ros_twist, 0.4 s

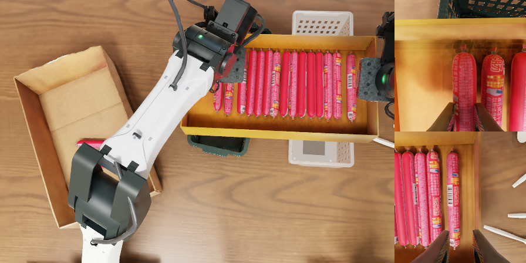R 386 -255 198, 33 -1 -94, -6 -100 -1, 20. L 449 24 119, 31 -2 -95, -7 -100 0, 16. Camera 144 -3 875, 21 9 -97, 2 -100 -9

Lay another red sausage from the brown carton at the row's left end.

right_twist: {linear: {x: 0.000, y: 0.000, z: 0.000}, angular: {x: 0.00, y: 0.00, z: 0.00}}
right_gripper: {position: 0.020}
left_twist: {linear: {x: 0.001, y: -0.003, z: 0.001}, angular: {x: -0.02, y: 0.00, z: 0.00}}
left_gripper: {position: 0.010}
